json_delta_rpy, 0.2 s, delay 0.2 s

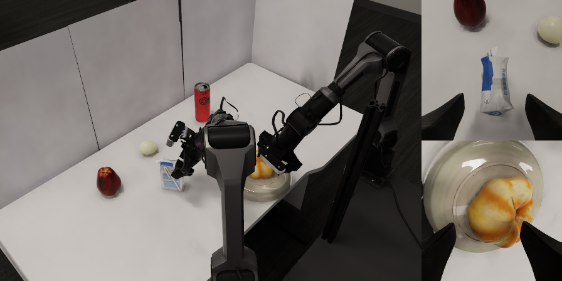R 194 -72 86, 34 0 -94, 94 6 34, 74. L 366 139 104, 48 30 -83, 50 -86 -2, 70. Camera -243 617 909, 52 -52 -68, -71 -71 0

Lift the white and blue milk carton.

{"right": {"position": {"x": -0.8, "y": 0.3, "z": 3.2}, "grip": 0.75}, "left": {"position": {"x": 1.6, "y": 1.1, "z": -2.2}}}
